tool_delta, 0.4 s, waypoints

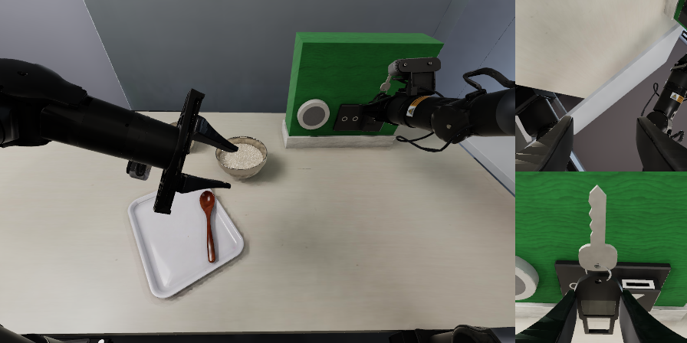R 301 261 485, -4 39 92, 100 1 4, 31. L -47 226 234, 84 52 16, 23 -60 77, 47. Camera 459, 1 71 70, 100 -2 0

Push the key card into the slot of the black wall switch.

R521529534495504490469 L500500500500500500501
